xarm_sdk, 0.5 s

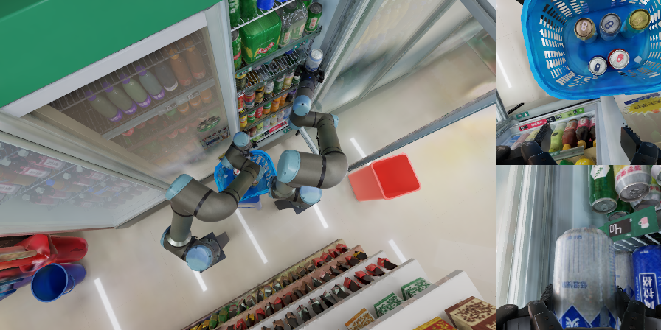R 531 -623 1294, 64 -68 -35, 73 68 0, 66. L 415 -186 924, 8 -15 -99, 34 93 -11, 77. Camera 49 18 2397, 18 -10 -98, -50 -87 0
right.set_servo_cartesian([530.7, -623.2, 1293.7, 179.4, 69.7, 132.6])
right.set_gripper_position(637)
left.set_servo_cartesian([415.1, -185.7, 923.8, -173.5, 6.9, 160.6])
left.set_gripper_position(750)

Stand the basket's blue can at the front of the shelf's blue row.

right.set_servo_cartesian([530.8, -623.1, 1293.7, 179.4, 69.7, 132.6])
right.set_gripper_position(248)
left.set_servo_cartesian([368.7, -152.4, 731.8, -181.3, 9.1, 137.4])
left.set_gripper_position(743)
